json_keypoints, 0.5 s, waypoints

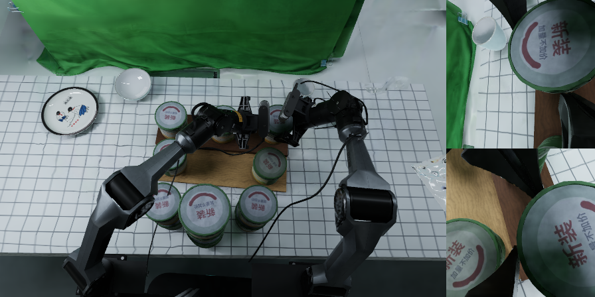R 426 -208 128, 18 49 -85, 94 -33 1, 93. L 419 -127 137, 36 -55 -75, -91 -1 -42, 0. Camera 12 -29 938, 38 0 -93, 4 -100 2
{"right": {"points": [404.3, -266.5, 230.2, 373.0, -189.0, 127.1, 479.7, -226.9, 128.5]}, "left": {"points": [376.2, -60.7, 227.1, 410.1, -127.0, 132.5, 428.2, -126.8, 140.9]}}

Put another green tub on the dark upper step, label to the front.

{"right": {"points": [403.7, -258.6, 200.3, 390.8, -183.7, 100.5, 459.9, -206.8, 100.9]}, "left": {"points": [371.5, -68.9, 204.0, 409.6, -138.4, 113.4, 427.4, -137.7, 122.6]}}
